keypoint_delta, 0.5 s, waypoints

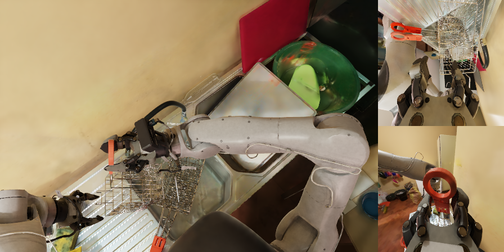R -195 635 199, -94 -19 -29, -31 4 95, 49. L -274 860 114, 53 83 16, -21 -5 98, 53. Camera 1305, 0 91 40, 100 0 0

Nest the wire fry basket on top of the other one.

R500500500488500536511497464 L556574513508496498507493489
